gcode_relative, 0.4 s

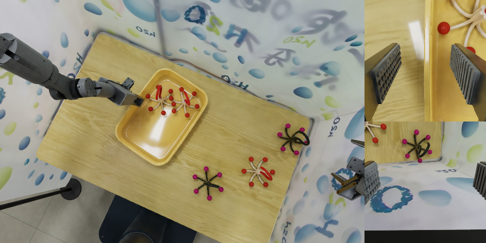R 474 -384 394, 31 2 -95, 95 -3 30, 81. L 464 241 118, 25 -4 -97, -19 -98 -1, 48. Camera 316 -22 969, 15 6 -99, 39 -92 0

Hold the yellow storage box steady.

T2 G91 G1 X-0.3 Y-1.1 Z-12.0 A0.1 B0.1 C0.1 S43.4
